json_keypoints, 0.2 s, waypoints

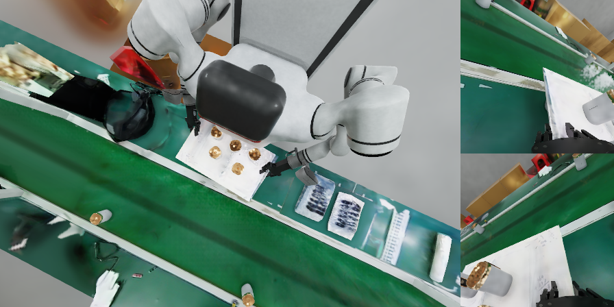R 92 -213 90, 69 32 -64, -9 -85 -52, 28. L 130 169 90, 59 -49 -64, -12 -84 53, 30. Camera 189 24 896, -9 -5 -99, -42 91 0
{"right": {"points": [8.5, -251.6, 167.7, 94.0, -192.5, 103.0, 89.5, -233.4, 77.8]}, "left": {"points": [58.7, 228.1, 167.2, 126.6, 148.3, 103.5, 132.7, 190.6, 77.0]}}

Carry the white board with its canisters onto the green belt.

{"right": {"points": [8.5, -250.2, 181.1, 93.6, -192.8, 115.3, 89.8, -228.6, 93.0]}, "left": {"points": [58.4, 226.5, 179.7, 126.4, 148.7, 114.9, 132.0, 186.2, 91.1]}}
